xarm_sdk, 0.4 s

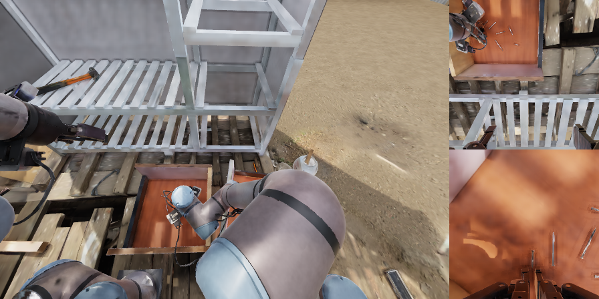R 306 158 49, 7 6 -100, 78 62 10, 9. L 378 367 553, 47 0 -88, 0 100 0, 87. Camera 86 3 897, 59 -2 -81, -2 -100 1
right.set_servo_cartesian([305.6, 158.4, 49.4, 174.5, -0.3, 128.5])
right.set_gripper_position(88)
left.set_servo_cartesian([377.9, 366.9, 553.4, 179.8, 28.2, 179.7])
left.set_gripper_position(848)

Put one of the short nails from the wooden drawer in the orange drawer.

right.set_servo_cartesian([301.7, 166.4, 43.8, 174.5, -0.2, 127.0])
right.set_gripper_position(89)
left.set_gripper_position(849)
